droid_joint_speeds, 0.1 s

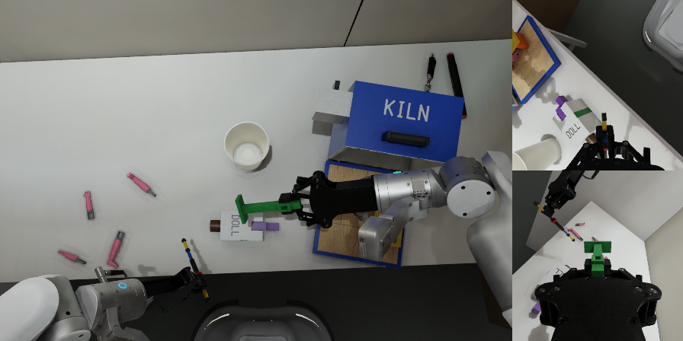R joints 75 27 -91 -40 53 -49 66, 518 -35 220, -8 94 -32, 79 25 55, 14. L joints -72 58 88 -103 -1 -11 -49, 382 115 146, 7 -56 -83, -64 61 -47, 4. Camera 444 10 866, 19 1 -98, 1 -100 -1

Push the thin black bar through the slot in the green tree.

[0.00, 0.00, 0.00, 0.00, 0.00, 0.00, 0.00, 1.00, 0.23, 0.26, -0.19, 0.02, -0.69, -0.53, 0.54, 1.00]
